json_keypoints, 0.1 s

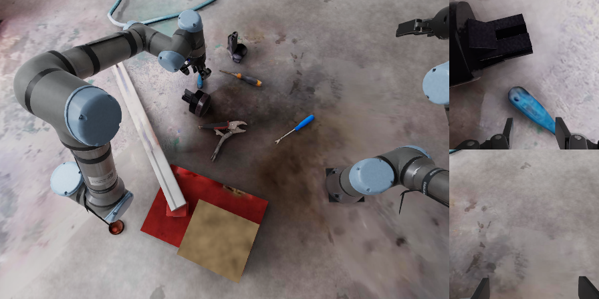R 372 -554 431, 48 2 -88, 0 -100 -2, 88. L 472 90 67, 0 1 -100, 73 68 1, 47. Camera -143 -21 1060, 27 0 -96, -1 -100 -1
{"right": {"points": [314.2, -556.4, 536.4, 372.2, -500.4, 432.4, 372.4, -607.9, 430.3]}, "left": {"points": [471.1, 89.8, 187.3, 496.1, 113.3, 67.6, 447.3, 67.6, 67.1]}}

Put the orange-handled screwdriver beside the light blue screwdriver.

{"left": {"points": [473.2, 85.6, 187.0, 498.1, 108.7, 67.0, 447.8, 63.8, 66.9]}}
